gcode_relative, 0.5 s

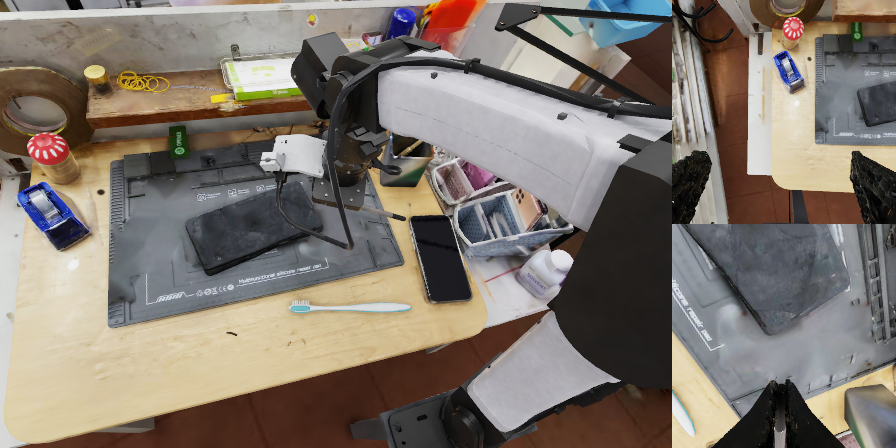R 337 -137 106, 15 0 -99, 91 -38 14, 8. L 274 285 327, 50 2 -87, -1 -100 -2, 94. Camera 53 2 565, 45 -25 -86, -27 -95 13

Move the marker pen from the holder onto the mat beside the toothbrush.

T1 G91 G1 X-17.2 Y18.3 Z-39.6 A-2.0 B3.8 C4.3 S0.0
